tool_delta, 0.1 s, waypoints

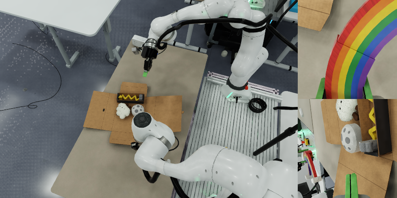R -24 1029 782, -29 47 -83, 16 88 44, 0. L -17 1050 326, 0 100 1, 98 0 19, 41. Camera 1169, 0 86 51, 100 0 0

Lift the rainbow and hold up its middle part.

L519500495500499474460
